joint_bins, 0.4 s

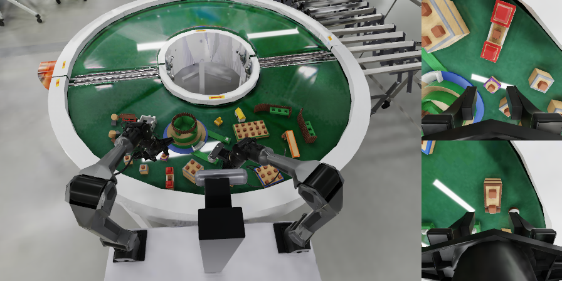R joints 39 96 -60 6 49 -19, 246 -72 77, 13 16 -98, -83 56 -1, 55. L joints -14 94 -65 -8 57 -32, 314 199 103, 14 -15 -98, -35 92 -19, 41. Camera -181 28 920, 57 -4 -82, -5 -100 1

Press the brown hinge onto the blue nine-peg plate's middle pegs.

129 127 129 127 128 129 161 127 129 127 136 122 177 123
